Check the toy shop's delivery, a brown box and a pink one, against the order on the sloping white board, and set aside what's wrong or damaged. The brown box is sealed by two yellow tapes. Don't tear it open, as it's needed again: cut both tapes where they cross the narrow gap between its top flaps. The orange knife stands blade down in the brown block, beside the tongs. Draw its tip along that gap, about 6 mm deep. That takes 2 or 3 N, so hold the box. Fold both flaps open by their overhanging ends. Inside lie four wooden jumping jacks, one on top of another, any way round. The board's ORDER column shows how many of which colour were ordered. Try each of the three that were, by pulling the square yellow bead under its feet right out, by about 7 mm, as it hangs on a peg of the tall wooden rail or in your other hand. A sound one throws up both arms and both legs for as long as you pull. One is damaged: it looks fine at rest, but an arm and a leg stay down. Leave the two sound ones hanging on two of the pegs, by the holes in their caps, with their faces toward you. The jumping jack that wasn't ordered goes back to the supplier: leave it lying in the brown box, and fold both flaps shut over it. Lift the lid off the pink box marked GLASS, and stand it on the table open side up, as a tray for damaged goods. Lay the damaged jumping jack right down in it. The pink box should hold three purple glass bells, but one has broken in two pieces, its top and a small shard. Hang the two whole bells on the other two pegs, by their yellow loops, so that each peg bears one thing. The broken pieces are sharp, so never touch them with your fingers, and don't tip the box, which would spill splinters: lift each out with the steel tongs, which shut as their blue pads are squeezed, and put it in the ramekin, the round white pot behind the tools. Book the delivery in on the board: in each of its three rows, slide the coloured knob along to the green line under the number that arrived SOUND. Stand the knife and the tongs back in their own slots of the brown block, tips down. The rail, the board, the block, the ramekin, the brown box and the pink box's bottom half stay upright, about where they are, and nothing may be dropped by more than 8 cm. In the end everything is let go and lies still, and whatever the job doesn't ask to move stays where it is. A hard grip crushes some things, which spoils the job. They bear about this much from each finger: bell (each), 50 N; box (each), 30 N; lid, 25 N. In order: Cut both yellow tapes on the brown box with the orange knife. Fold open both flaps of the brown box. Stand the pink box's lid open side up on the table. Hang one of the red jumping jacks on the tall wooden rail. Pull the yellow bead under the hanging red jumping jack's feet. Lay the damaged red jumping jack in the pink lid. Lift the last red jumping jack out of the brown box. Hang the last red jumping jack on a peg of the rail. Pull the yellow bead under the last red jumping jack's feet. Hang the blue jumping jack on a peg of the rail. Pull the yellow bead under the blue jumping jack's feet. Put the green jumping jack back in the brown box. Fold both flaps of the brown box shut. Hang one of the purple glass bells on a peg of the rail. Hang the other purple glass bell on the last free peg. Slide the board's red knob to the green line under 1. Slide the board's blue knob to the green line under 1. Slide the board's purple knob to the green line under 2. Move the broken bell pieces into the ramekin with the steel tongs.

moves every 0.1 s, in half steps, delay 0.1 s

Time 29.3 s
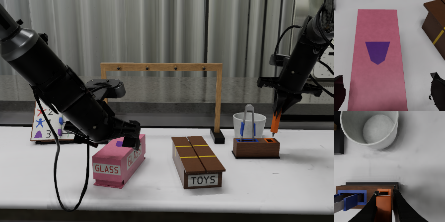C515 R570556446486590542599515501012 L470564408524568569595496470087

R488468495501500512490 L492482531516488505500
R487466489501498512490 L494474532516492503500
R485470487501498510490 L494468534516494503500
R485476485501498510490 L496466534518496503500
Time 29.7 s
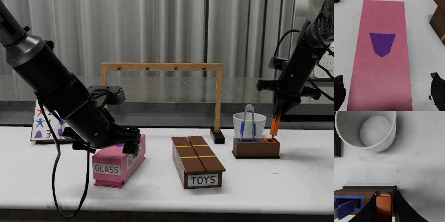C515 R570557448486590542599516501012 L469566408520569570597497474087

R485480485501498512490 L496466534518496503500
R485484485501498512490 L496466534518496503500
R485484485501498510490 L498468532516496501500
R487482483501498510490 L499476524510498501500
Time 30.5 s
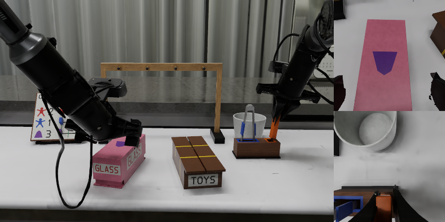C515 R570560447485590541599516501012 L469562412519564575597500475087

R489466487503500510490
R489470491502500508490
R490478493
R492492494
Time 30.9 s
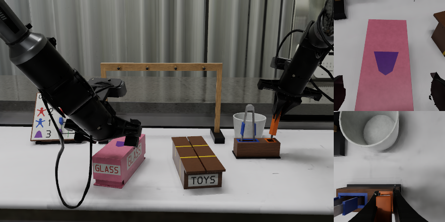C515 R570556447482589543598519501012 L469562412518564575597501475087

R494500494
R498502496
R498502498
hold
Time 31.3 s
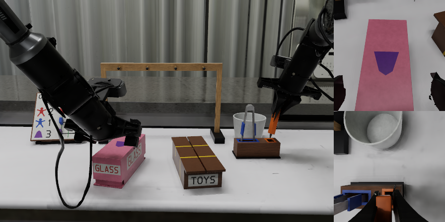C515 R569556446481589542598520501012 L469562412518564575597501476087

hold
R496508500
R494518498
R494526498
R494528500
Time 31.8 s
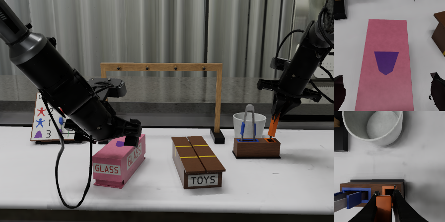C515 R568558445481589541598521501012 L469562412518564575597501476087

R494518504
R496512502
R496508502
R496506502
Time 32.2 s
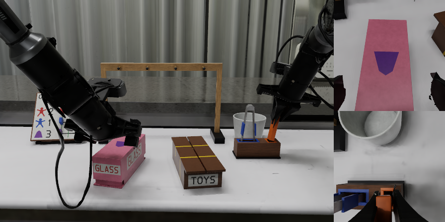C515 R568560445481589542598521501012 L469562412518564575597501476087

R496506502
R496504502
R502506502
R508508502
R512506503
R512508503498502498490
R508508508
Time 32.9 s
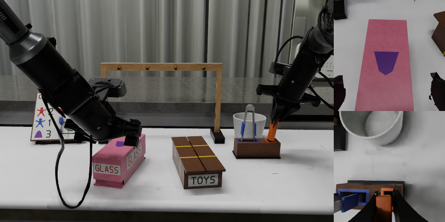C515 R568560445481589542598520502012 L469562412518564575597501476087

R507508510
R507508512
R505506512
R502506508502502498490
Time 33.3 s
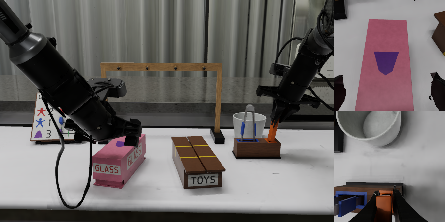C515 R569561446481589542598520501012 L469562412518564575597501476087

R502504504504502494490
R502506504506502492490
R500504502508502492490
R502498504508502494490
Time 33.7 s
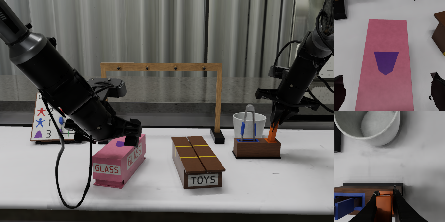C515 R569563446483589543598519501012 L469562412518564575597501476087

R502498504506502494490
R500500502508502492490
R498502502511502487490
R496504500513502483490
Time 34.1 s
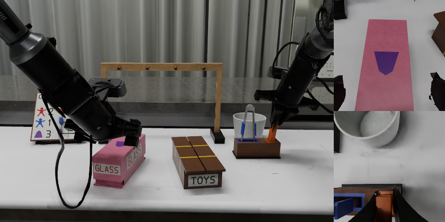C515 R568563445486588546599516500012 L469562412518564575597501476087

R496504500513502483490
R496506498513502483490
R494508498513502483490
R494510498513502483490
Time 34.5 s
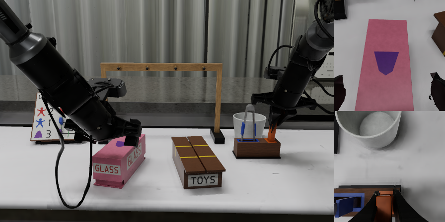C515 R567563444493585552600508501012 L469562412518564575597501476087

R494510500513502483490
R496502502511502487490
R498500504508502492490
R500498506506500494490
